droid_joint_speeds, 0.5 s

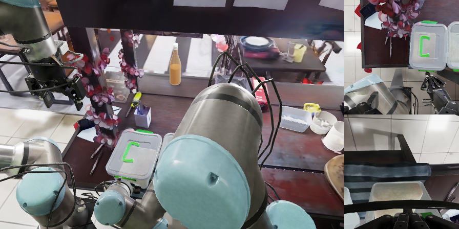R joints 165 -61 131 -183 -125 67, 156 165 117, 64 17 -75, -7 98 16, 0. L joints 36 -139 112 -63 -90 -234, 186 303 465, -1 -1 -100, 0 -100 1, 87. Camera -252 -71 899, 72 10 -69, 13 -99 0

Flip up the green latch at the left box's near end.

[0.00, 0.00, 0.00, 0.00, 0.00, 0.00, 1.00, 0.00, 0.00, 0.00, 0.00, 0.00, 0.00, 0.00]
